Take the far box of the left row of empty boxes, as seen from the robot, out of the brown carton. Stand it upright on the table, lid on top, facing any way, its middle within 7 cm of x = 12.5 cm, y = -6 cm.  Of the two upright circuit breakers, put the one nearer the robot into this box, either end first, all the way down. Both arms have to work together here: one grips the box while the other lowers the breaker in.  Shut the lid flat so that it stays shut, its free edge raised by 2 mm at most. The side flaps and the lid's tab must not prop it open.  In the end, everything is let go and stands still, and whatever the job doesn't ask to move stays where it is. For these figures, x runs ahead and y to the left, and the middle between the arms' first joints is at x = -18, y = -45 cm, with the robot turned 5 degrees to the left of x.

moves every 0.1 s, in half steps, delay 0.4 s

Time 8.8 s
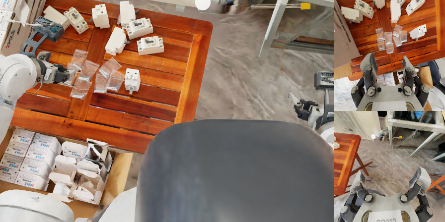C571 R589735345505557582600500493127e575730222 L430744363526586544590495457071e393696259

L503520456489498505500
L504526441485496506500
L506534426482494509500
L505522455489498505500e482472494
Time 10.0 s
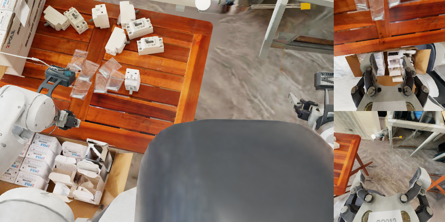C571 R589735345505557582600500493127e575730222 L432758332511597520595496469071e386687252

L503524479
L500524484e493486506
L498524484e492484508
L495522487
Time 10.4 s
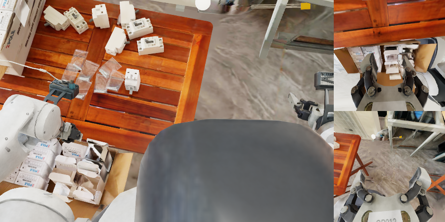C571 R589735345505557582600500493127e575730222 L432763325507599512596497472071e385684253

L499518488
L499516490
L499516490
L498516490
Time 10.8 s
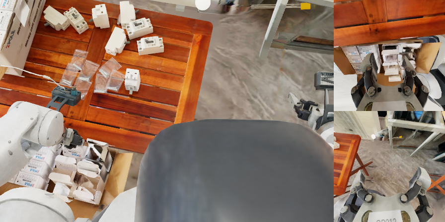C571 R589735345505557582600500493127e575730222 L433768322507599511596497472071e384683253

L498512492
L499508494
L501504496
Le498494507
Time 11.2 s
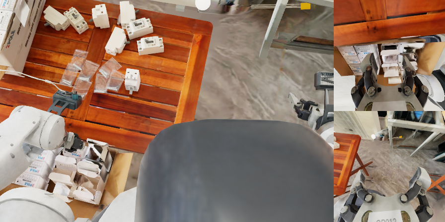C571 R589735345505557582600500493127e575730222 L433770320507599511596497472071e384683253

Le498494507
hold
hold
hold
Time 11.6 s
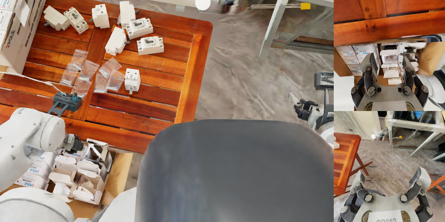C571 R589735345505557582600500493127e575730222 L433771320507599511596497472071e384684253

L498512500500498500500
L498526499498494500500
L497534495498494500500
L497534495498494500500
L487524499
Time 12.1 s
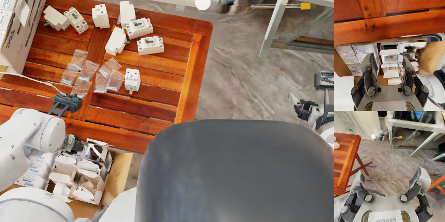C571 R589735345505557582600500493127e575730222 L433772320507599511596497472071e384684253

L479512505
L485518506
L492530500
L500536494
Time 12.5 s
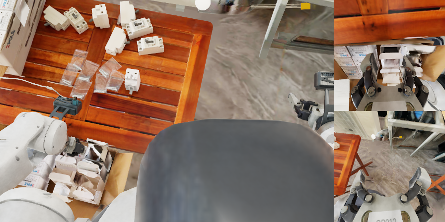C571 R589735345505557582600500493127e575730222 L431778319506599510597497476071e386686253

L501536496
L501522498500500500460
L501508498500500500460
L500502498500500500460
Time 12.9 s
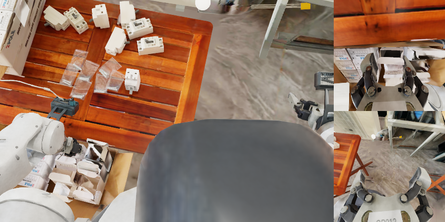C571 R589735345505557582600500493127e575730222 L429782320506599510597497476071e387687253

L500502498500500500460
L500502498500500500460
L500476502
L501452506
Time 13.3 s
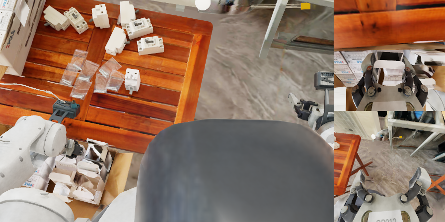C571 R589735345505557582600500493127e575730222 L429785319505599510597497476067e388689253

L499420513
L499404513
L498394517
L498394515
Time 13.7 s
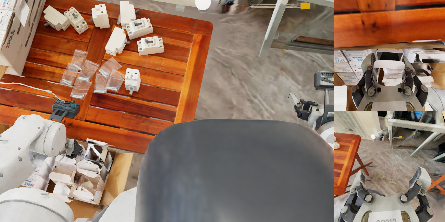C571 R589735345505557582600500493127e575730222 L430781320506599510597497477067e386686253

L499436511
L499478504
L499500496
hold
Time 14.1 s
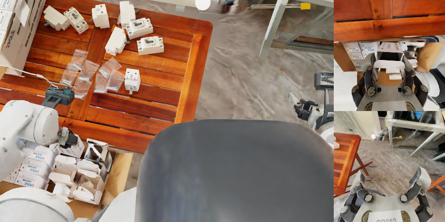C571 R589735345505557582600500493127e575730222 L430761322506599510597497477067e382679254

hold
hold
hold
L509500527504500501490
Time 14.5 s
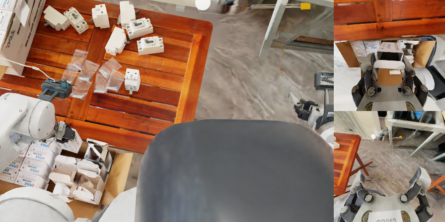C571 R589735345505557582600500493127e575730222 L430758323506599511597497476067e381677255

L518498555511498503490
L521494565513498503490
L532498560511498501490e514520548
L538504562513496503490e519526551
L534504551511498503490
L543510522
L545514505
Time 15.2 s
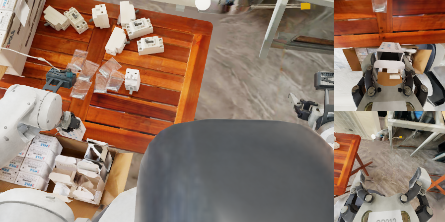C571 R589735345505557582600500493127e575730222 L433758332503599517597500478067e383680261

L547516498e514516523
L529510501e505500521
L519512501
L513516501
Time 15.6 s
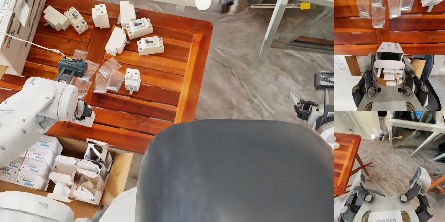C571 R589735345505557582600500493127e575730222 L441760340501598522598504479067e387686268

L516518498
L512514499
L513512501e502498510
L511512501e501496512
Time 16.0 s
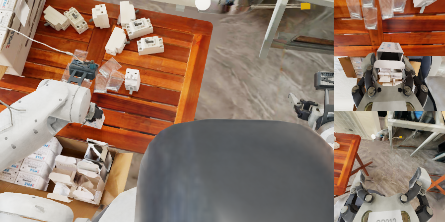C571 R589735345505557582600500493127e575730222 L445762339501598522598503479067e389688271

L504512501
L502512501
L502508501502500500514
L503502503502502500513
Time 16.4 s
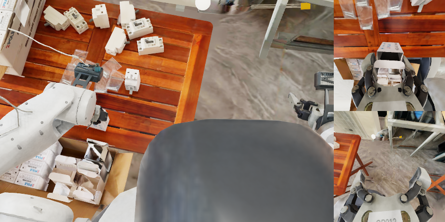C571 R589735345505557582600500493127e575730222 L448765339502598522598503479067e390689272

L500502500500502500511
hold
hold
hold
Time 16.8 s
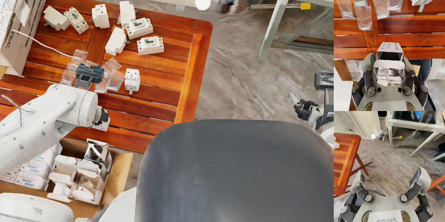C571 R589735345505557582600500493127e575730222 L448767339502597522598503479072e390689273

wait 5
R482506492502488501460 L502470501
R463510485505478505460 L503440503
R466516480505478505460 L502430510
R466516478505476505466 L515438525500498498484
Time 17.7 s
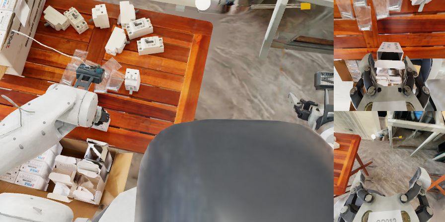C571 R589735345505557582600500493127e575730221 L448767339502597522598503478078e390688273

R461518477507474504478 L528446538494496500484
R468518481505478503489 L532454544496498499490e520488563
R470518481503480503500 L537480548494498500500e530492571
R468514481505478503500 L539500556490496502500
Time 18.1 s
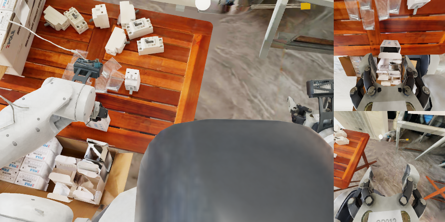C571 R582736342491554584600503508079e576729217 L448757339501598521598503479075e389685275

R466518480505476503500 L551506561488496501500
R480514486502486501500 L535502539494498500500
R480514486501488504500 L533502539494498500500e534486553
R469512483505480505500 L538506546488496501500e548482566
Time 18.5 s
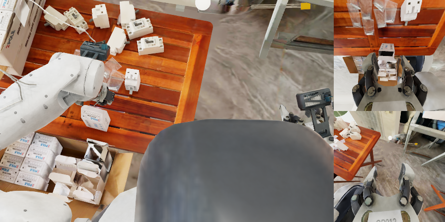C571 R575739339476549584597505525062e578728211 L454751347501599515598502480063e394685286

R468516481505478503500 L542502560490496502500
R481514488500486502500 L531502540492498502500
R483510490500488502500 L523510527
R479508491503488503500 L520516524496498501500
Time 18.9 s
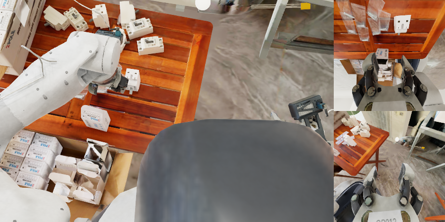C571 R569740336464546581592506538062e580726208 L462753356501600508598501482063e403687297

R482508492503490503500 L522516523e526482529
R483508492502492501500 L518512520e518474529
R488506493502492501500 L507508519499500502500
R490506492500492500500 L508508515
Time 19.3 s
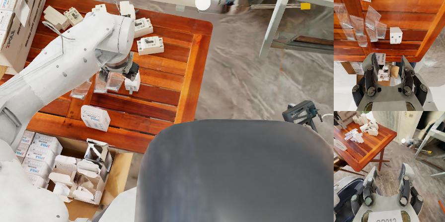C571 R564742334453542578587507549062e583725207 L468755364499600503599501484063e412685307

R492506494 L511506512
R491504496500496502500 L511506510e511478518
R491504496500494502500e524492496 L511506510e509474520
R491506496500494502500e528490497 L501504514500500502500
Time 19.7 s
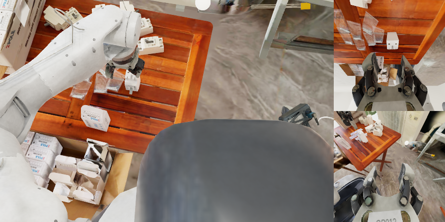C571 R561743332449541576584507553062e584725207 L470757367499600501599501484063e416683310

R495506495 L502504508
R497504497 L505500503
L504498501e504490507
L504498501e502490508
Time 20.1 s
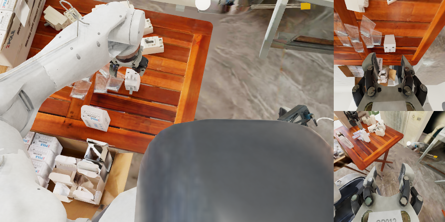C571 R560744332446540574582507556062e586724206 L472759369500600500599500484063e418680313

L499498502
L499500502
hold
hold
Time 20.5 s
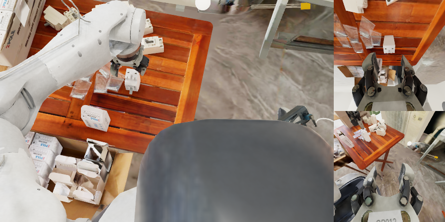C571 R559744331446540574582507557062e587724206 L473759369500600500599500484063e419680314

hold
hold
L502522500
L502544500
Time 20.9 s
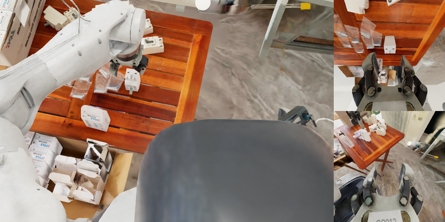C571 R559744331445540574582507557062e588724206 L472759369500600500599500484063e419679314

L500538494
L499530494
L500528498e510498506
L499522496498500500460e508496506
L496506499499502502460
L500498502500500500460
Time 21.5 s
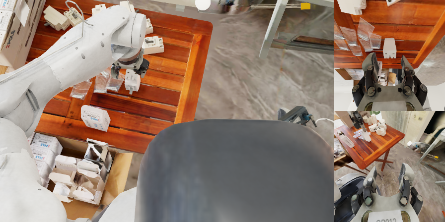C571 R559744331445540574582507557062e588724206 L473765370500600501599500484063e421681314

L502500500500500500468
L502500500500500500467
L502500500500500500468
L502470500
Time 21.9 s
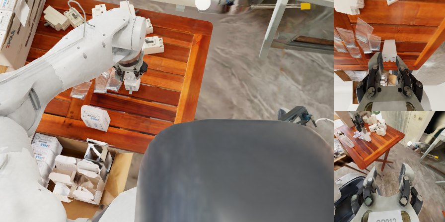C571 R559744331445540574582507557062e588724206 L472768369500600500599500484034e422681314

L500440500
L501450506
L501480506
hold
